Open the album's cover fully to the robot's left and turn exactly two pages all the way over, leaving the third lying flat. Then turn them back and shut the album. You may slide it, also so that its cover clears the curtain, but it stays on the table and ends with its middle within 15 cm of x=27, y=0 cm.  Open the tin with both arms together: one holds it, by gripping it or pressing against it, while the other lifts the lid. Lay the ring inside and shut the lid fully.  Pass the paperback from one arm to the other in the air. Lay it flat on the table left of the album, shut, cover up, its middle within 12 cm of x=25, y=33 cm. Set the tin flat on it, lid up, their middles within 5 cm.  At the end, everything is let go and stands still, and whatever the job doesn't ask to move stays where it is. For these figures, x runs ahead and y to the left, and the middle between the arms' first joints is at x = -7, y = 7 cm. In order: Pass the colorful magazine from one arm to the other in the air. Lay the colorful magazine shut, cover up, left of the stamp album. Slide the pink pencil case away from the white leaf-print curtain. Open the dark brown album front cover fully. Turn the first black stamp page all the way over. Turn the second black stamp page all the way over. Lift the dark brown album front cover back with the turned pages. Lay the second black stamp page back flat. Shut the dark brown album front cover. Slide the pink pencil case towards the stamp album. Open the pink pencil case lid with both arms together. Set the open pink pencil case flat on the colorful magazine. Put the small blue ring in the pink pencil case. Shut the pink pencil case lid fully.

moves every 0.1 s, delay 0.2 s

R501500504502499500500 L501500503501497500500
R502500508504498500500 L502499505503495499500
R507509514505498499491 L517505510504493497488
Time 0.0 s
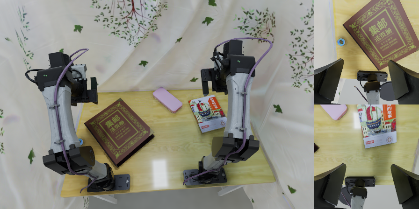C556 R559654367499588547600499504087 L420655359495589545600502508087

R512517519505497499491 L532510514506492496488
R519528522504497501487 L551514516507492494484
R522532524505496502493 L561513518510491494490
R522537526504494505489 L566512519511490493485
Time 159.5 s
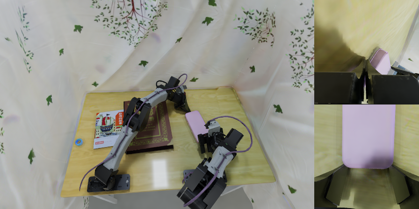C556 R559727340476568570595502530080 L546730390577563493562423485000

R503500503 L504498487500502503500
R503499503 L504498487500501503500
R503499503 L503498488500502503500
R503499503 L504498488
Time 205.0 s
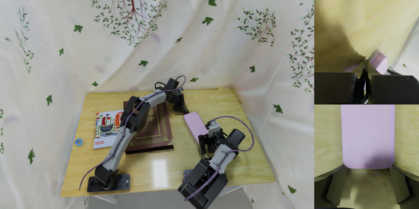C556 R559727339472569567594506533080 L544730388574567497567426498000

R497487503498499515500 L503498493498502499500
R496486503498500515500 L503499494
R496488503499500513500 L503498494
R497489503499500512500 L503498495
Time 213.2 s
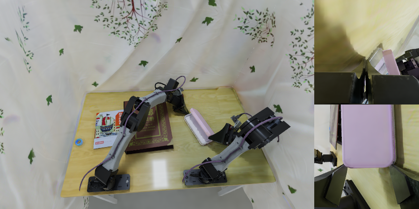C556 R566718342423538551553583518081 L543730387574567495567426500000

R491495496497501508500 L473465514512478513500
R489496494496500508500 L469457514517473516500
R486496490494498509500 L469452514523469518500
R484496487492496509500 L472449518528466518500
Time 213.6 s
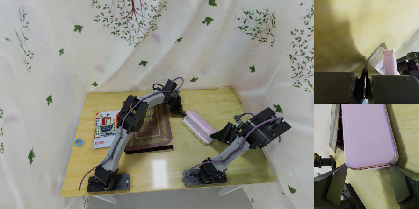C556 R568717344426536556554582519081 L537730382566575499575434510000

R482495485491496510500 L476453517530464519500
R482494485491496509500 L480457518532462519500
R483494485492495509500 L490463514531461518500
R483494485492496508500 L498467511531461517500
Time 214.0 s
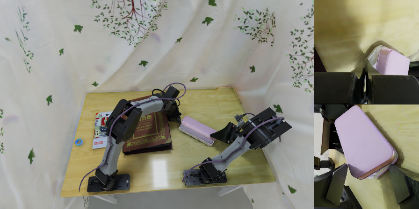C556 R569718345427535558554582519080 L528725370542589518587455517000

R483494486492496508500 L515466512529465512500
R482494486491496509500 L531465512529470506500
R480493485490495510500 L549459521527478496500
R479492484489495511500 L563456536527482486500
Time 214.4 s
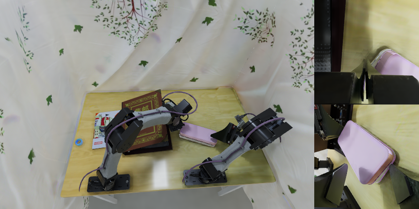C556 R570718346427535559555581521080 L522726358505592538594482529000

R477492482487495512500 L561457549526484478500
R475491480486494513500 L556457558526486474500
R474491479485494514500 L554456562526487471500
R473491478485494514500 L554456564526488471500
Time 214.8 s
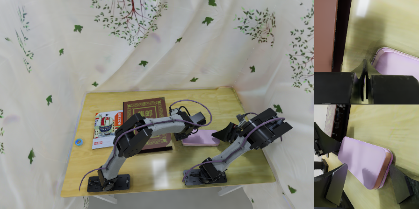C556 R572719347429535562559577524081 L523726349488590541595498532000

R473491478485494514500 L554456564526488471500
R473491478485494514500 L554456564526489471500
R473491478485494514500 L554456564526489471500
R473491478485494514500 L554456564526489471500
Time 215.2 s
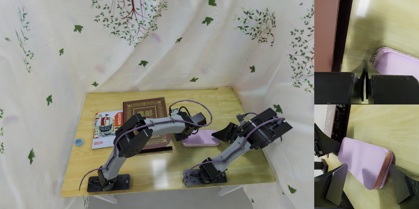C556 R572719347429535562559577524081 L523725348487590541594498534000

R473491478485494514500 L554456564526489471500
R473491478485494514500 L554456565526489471500
R473491478485494514500 L554456565526489471500
R473491478485494514500 L554456565526489471500
R473491478485494514500 L554456565526489472500
R500500500500500500500 L500500500500500500500
hold
R498500498 L501499506
R497501496 L500493527509496498500
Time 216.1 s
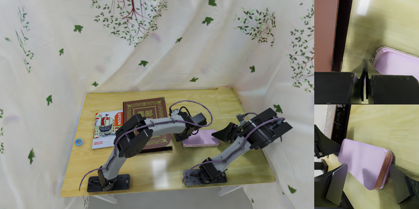C556 R572719348430534562559577524080 L524726344488592537595500532000

R497502495497498500500 L498490540512493497500
R497502495497498500500 L497490545514492498500
R497502495497498500500 L497490545514492498500
R497502495498498500500 L498490543514493498500
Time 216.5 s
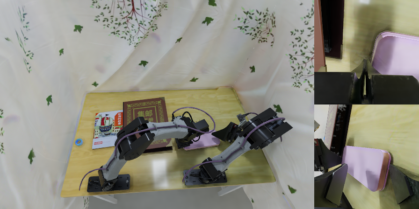C556 R572718348430533563559577524080 L525728337489595530596502527000

R497502495498498500500 L501490537514495498500
R498502496 L506490528513498498500
R499501497 L507492520511499499500
R499501497 L504494514508499500500
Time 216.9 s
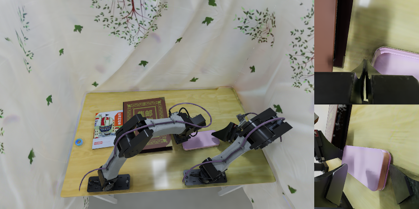C556 R572718348430534563558578524080 L523727343488594533594500533000

R499500498 L502496509506500500500
L502499505503500500500
L502500502
hold
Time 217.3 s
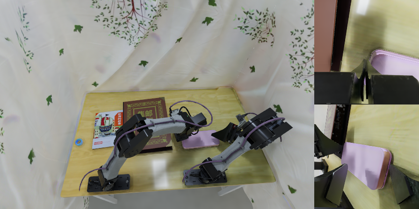C556 R572719347429535562559578524080 L524725347488591540594498533000

L502500499
hold
R499498499 L500500499
R499497499499500502500 L499500499
R501494499 L495497498
R503491499 L491494497499501501500
R505486499498500503500 L488488495
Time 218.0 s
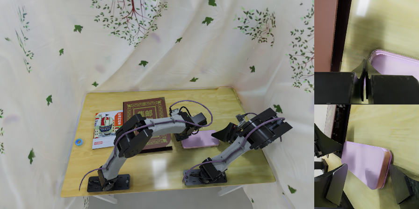C556 R571719347429535561559577524080 L524725348487590541594498534000

R507482499498500503500 L485482495
R507479499 L484474494
R506478499 L484467494
R507476499501501499505 L484462494
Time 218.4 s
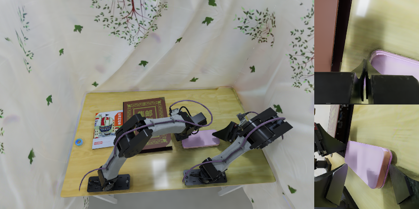C556 R572716347427534560556579523080 L524725348488590541594497534000

R508475500502502497505 L484461493498501502500
R510475502504502495505 L485461494497501503500
R511476503505502493500 L484462493497501503500
R511481503505501492500 L483466493497501503500
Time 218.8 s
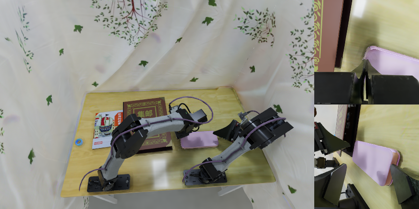C556 R571711346425532558552583521085 L525717349490590543594494534000

R511485503505501492500 L483470492497501503500
R511490503505501492500 L483476492497501503500
R511492503505501492500 L483480492497501503500
R511494503505502492500 L482484491497501503500
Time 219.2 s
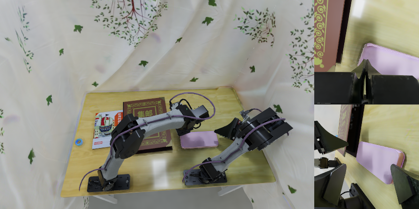C556 R571707346426532559552583521086 L525712350491590543594493534000

R511494504505502492500 L483484492497501503500
R511494504505501492500 L484484492498501502500
R511494504505501492500 L484484492498501502500
R509495503505501493500 L486486493498501502500
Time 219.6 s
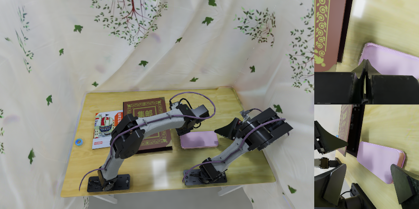C556 R572706346426532559552583521086 L525711349490590543594494534000

R506498502503501495500 L488494493497501503500
R503500501 L492503494497501504500
R502502501 L496507496497501503500
R502502501 L499506497
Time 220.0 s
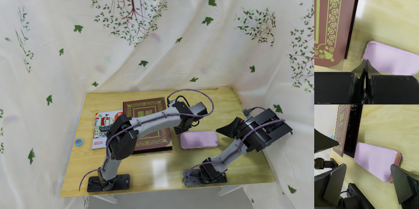C556 R574705346428534561557579523086 L522705349490590543594494534000

R502502501 L500506498
R502502501 L500506499
R502502501 L500505499
R501502501 L500505500
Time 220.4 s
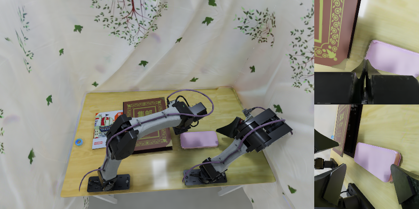C556 R574705346428534561557579523086 L521705348490590542594495533000

L500505500
L500504500
L501504500
L501503501
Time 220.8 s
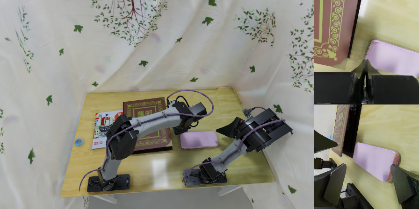C556 R574705346429535561558578523086 L521706348489590541594496533000

L501503501
L501503501
L501503501
L501502501
L501501501
hold
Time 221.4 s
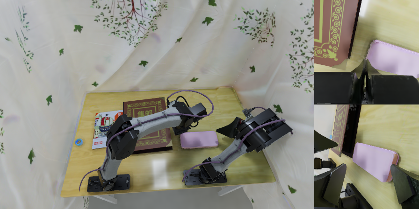C556 R574705347429535561558578523086 L521706348489591541594496533000

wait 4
L505498501500503497500
L508497501500506496500
R502502501 L502487504500511490500
R503504501499501501500 L495476507500516485500
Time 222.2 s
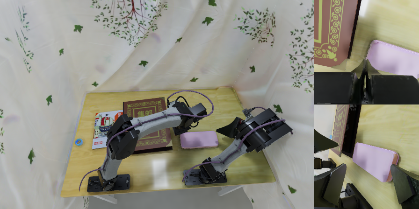C556 R574705347429535561558578523086 L521707348489591541595497532000

R501506498496502496500 L484460514501519478500
R498508495493503492500 L482443521504522471500
R487506487489505483500 L480441527505524468500
R478503481486506477500 L479449528505527468500
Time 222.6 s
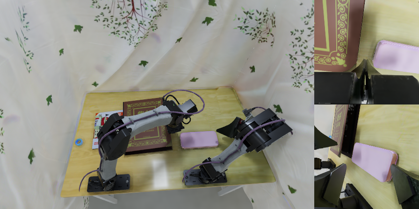C556 R575706347430537561560577522086 L514706349501593536597491522000

R472503477483508471500 L478460531505528469500
R473504477481510468500 L477467531505528469500
R477509477480514465500 L479468532506526470500
R482512478481517464500 L480467533507524471500
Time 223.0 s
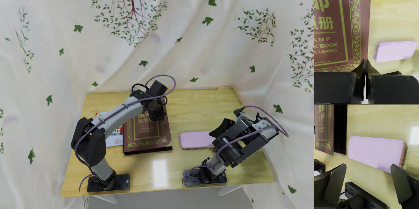C556 R565704340446560559579560512086 L501697361530590532593466510000

R483518481484518464500 L486470529508519476500
R485521485487518464500 L491474529508515481500
R485527489492514471500 L502477518508512486500
R488530495496513476500 L509477510508510490500
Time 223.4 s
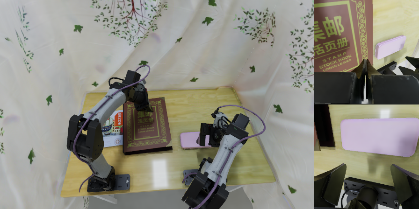C556 R551706331474584549596526506086 L489693373552581526584446501000

R495528500500512483500 L512478503507508493500
R498523505504510489500 L511479504507506494500
R502512513507510494500 L510481504506504494500
R503504516508509497500 L510482504505504495500
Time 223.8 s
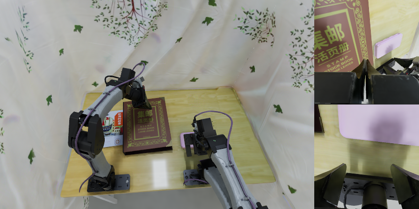C556 R542716323491593537599505512086 L488692375558578524581441495000

R502499518508507498500 L508483504505503496500
R501498517508504498500 L506487504504502497500
R501498516507503498500 L503494501
R501498515507502499500 L502498500
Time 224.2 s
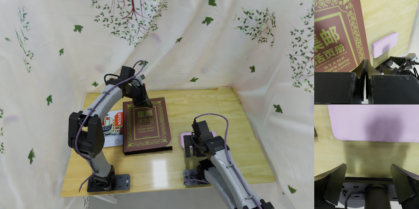C556 R543718322496593538600502505086 L490689377562575525578438491000

R500499513506502499500 L501498500
R500499510504501499500 L501498501
R500499507
R500500503
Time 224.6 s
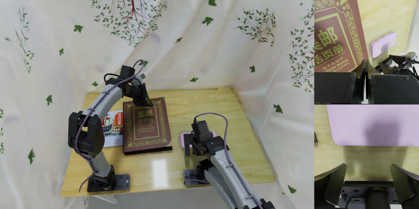C556 R543718325498591542600500504086 L490688377563574525577437490000

R499500501
hold
hold
hold
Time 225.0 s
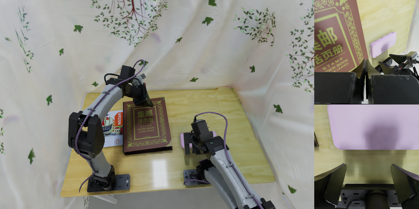C556 R543718327499590544600500503086 L490688377563574525577437490000

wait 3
R500500501501500501500
R499500503
R498505504502500501500
R496510505
R497516504
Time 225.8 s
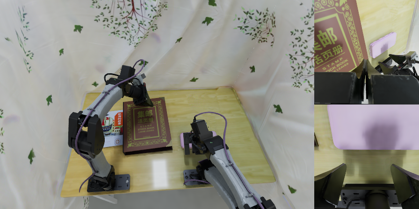C556 R543718327499590544600500503086 L490688377563574525577437490000

R497518503
R498515503
R498511504
R498505509
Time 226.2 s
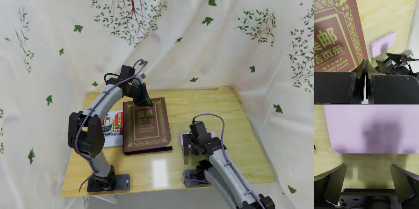C556 R543723327498590543600500504086 L490688377563574525577437490000

R498503512503502501500
R497501518503506501500
R496499524503510502500
R496498530503516501500
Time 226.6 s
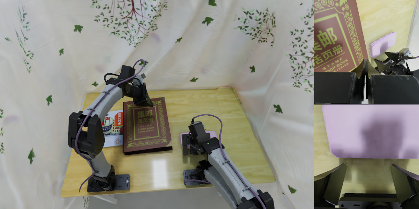C556 R542725328498590544600500503086 L490688377563574525577437490000

R494495536504520502500
R493490543506523502500
R493487548508525502500
R495488548507525502500
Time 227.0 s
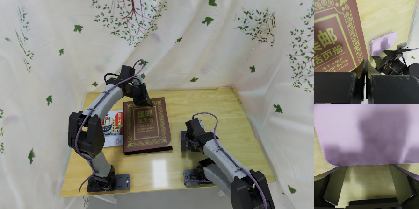C556 R542728333505592539599499490086 L490688377563574525577437490000

R498490546506526501500
R502490546506526501500
R505491545505527500500
R509492543505527500500
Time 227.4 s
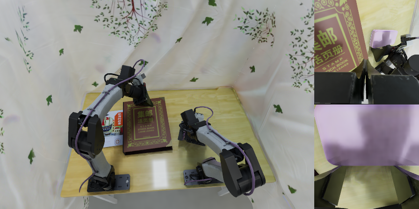C556 R540728344515592536595498468086 L490688377563574525577437490000

R511492541504526500500
R514493539504526499500
R516494537503526499500
R519495535502526499500
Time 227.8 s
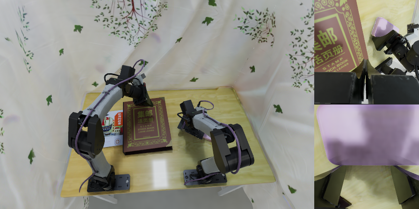C556 R542727355524591533584498445086 L490688377563574525577438490000

R522495532500527499500
R523496529499525498500
R524497524498523498500
R520498513497518498500
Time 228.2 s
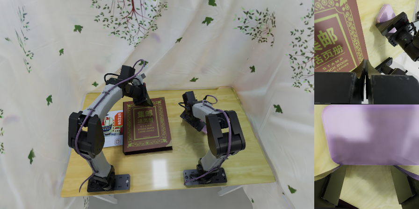C556 R546726368531591529567501426086 L490688377563574525577438490000

R517497505496514498500
R511492496495509497500
R506487492495506497500
R505480491495504497500
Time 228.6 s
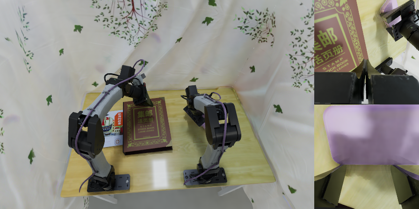C556 R550726375535590524554501416086 L490688377563574525577438490000

R503474492496503498500
R503471496498502498500
R503470498500501498500
R503475497
